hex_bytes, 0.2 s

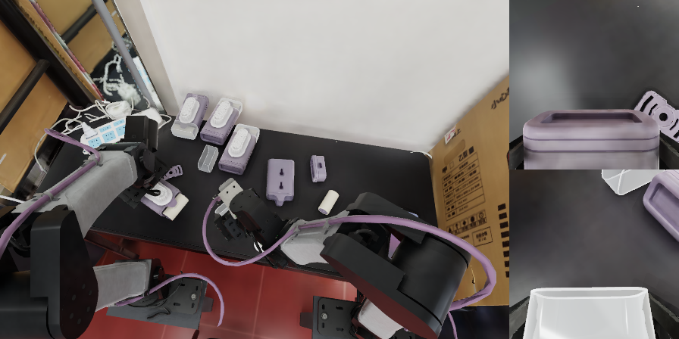R -64 680 241, -53 65 55, 72 0 69, 72. L -286 639 290, -36 91 23, 55 1 84, 72. Camera 717, 0 89 46, 100 0 0

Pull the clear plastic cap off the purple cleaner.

7DB81781E7F27FB809A7A800800800800800800A72
